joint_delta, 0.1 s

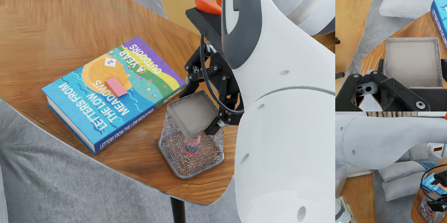R joints -58 37 -1 -64 26 73 50, 419 -461 108, 15 59 -80, 96 -29 -4, 81. Camera 119 -84 760, 42 -43 -80, -71 -70 0

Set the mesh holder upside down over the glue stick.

R500504500506500495504507
